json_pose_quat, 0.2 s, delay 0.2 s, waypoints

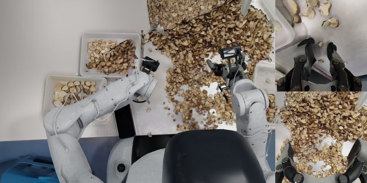R 459 -240 193, 80 12 -59, 18 -98 4, 120. L 374 74 16, 8 -5 -100, -50 -87 0, 25. Camera 195 105 1275, 13 -1 -99, -4 -100 0
{"right": {"position": [0.459, -0.240, 0.193], "rotation": [0.025, -0.887, -0.087, -0.452], "gripper": 0.120}, "left": {"position": [0.374, 0.074, 0.016], "rotation": [0.012, 0.965, -0.259, 0.043], "gripper": 0.025}}

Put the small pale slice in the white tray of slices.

{"left": {"position": [0.375, 0.074, 0.009], "rotation": [0.011, 0.965, -0.260, 0.040]}}
